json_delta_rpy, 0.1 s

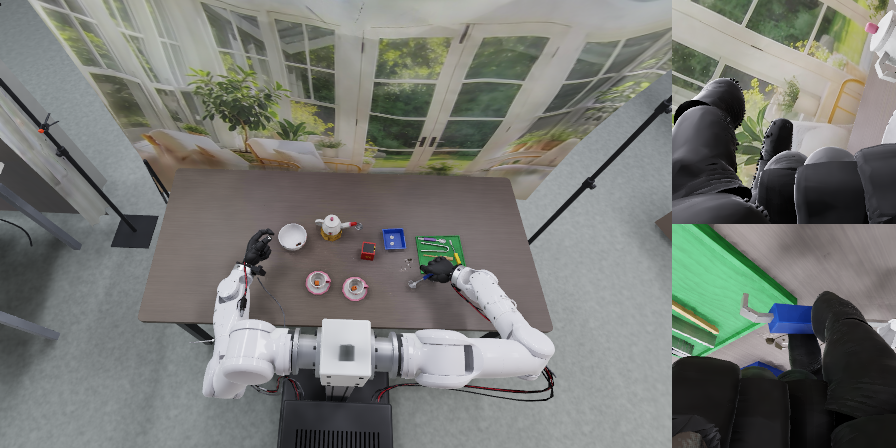R 390 -337 47, -20 52 -83, -94 -34 2, 8, tips 18 -131 190, 17 -154 186, -3 -123 118, 10 -123 107, 24 -121 99. L 472 270 191, 47 -62 63, 77 -7 -64, 28, tips -22 121 197, -21 159 195, -28 122 116, -12 121 111, 6 120 103. Camera -155 36 1408, 49 -1 -87, 2 -100 2

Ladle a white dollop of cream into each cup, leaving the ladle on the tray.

{"right": {"position": {"x": 9.0, "y": 5.0, "z": 4.6}, "rotation": {"roll": -3.7, "pitch": -1.3, "yaw": -1.3}, "grip": 0.00}, "left": {"grip": 0.33}}
